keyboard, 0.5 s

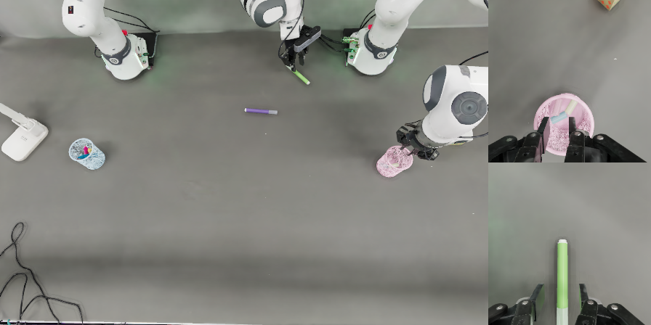R 182 1004 789, 22 94 -26, -76 0 -65, 41. L 504 908 368, 12 98 13, 71 1 -71, 23. Camera 1057, -3 94 34, 100 4 0

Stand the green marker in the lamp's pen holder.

R> a1 r1 s1
